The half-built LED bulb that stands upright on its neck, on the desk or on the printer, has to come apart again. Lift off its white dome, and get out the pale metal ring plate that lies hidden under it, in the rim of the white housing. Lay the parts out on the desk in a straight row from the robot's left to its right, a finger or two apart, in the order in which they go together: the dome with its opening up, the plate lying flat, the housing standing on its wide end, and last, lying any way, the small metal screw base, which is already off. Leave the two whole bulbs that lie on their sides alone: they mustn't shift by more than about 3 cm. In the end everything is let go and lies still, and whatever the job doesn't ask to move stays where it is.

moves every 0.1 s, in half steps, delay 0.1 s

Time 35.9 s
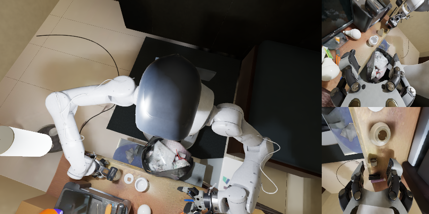C572 R412763237522597488458498409066e386670315 L523711207412547496472456585094e626707267

R456514530488510470500
R468512524493508479500
R473510520495506485500
R479506514493504486500
R477508514495504487500
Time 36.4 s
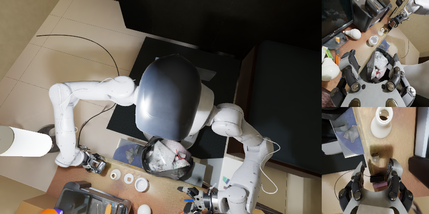C572 R404765242539589478454499411066e385673326 L523711207412547496472456585094e626707267

R481506513496504489500
R484506510497504491500
R490504508
R492504507499500496500
R492502507497500492500
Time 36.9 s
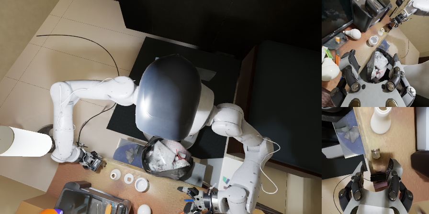C572 R402766244546586475453500412066e385674329 L523711207412547496472456585094e626707267

R488504508497502492500
R488506508498504494500
R493504505
R497502503e499492496
hold
